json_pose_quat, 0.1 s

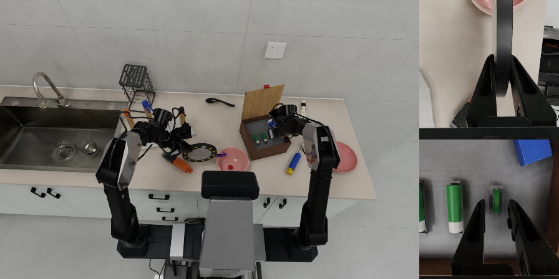R 467 -263 96, 44 13 -89, 29 -96 0, 21. L 314 130 200, 9 -69 -71, -99 -12 0, 11. Camera -172 47 1051, 53 0 -85, 2 -100 2
{"right": {"position": [0.467, -0.263, 0.096], "rotation": [0.035, -0.961, -0.141, -0.237], "gripper": 0.021}, "left": {"position": [0.314, 0.130, 0.200], "rotation": [0.250, 0.693, -0.613, 0.284], "gripper": 0.011}}

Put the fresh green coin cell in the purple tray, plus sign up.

{"right": {"position": [0.469, -0.262, 0.092], "rotation": [0.038, -0.960, -0.141, -0.240], "gripper": 0.000}, "left": {"gripper": 0.000}}
